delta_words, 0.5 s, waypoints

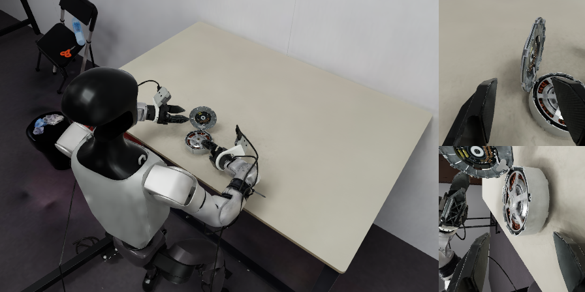R -44 836 748, -56 33 76, 35 93 -14, 64. L -126 784 862, 89 35 28, 34 -10 -94, 51. Camera 877, -1 74 68, 100 1 0

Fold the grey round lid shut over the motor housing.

R up 2 away 1 tipaway 0 open 1 L right 22 down 9 away 6 tipaway 0 close 1
